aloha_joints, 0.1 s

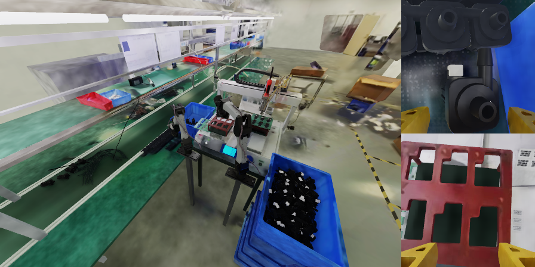R joints 51 107 109 -65 26 39, 334 69 393, 60 5 -80, 10 -100 1, 45. L joints 54 123 48 19 2 -34, 252 569 74, 36 44 -82, 93 -13 34, 58. Camera -639 -262 1052, 66 38 -64, 50 -87 0
[0.943, 2.144, 0.845, 0.324, 0.037, -0.597, 0.62, 0.892, 1.871, 1.901, -1.128, 0.459, 0.681, 0.48]

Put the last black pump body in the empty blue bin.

[0.933, 2.183, 0.861, 0.354, 0.025, -0.606, 0.62, 0.892, 1.871, 1.901, -1.128, 0.459, 0.681, 0.47]
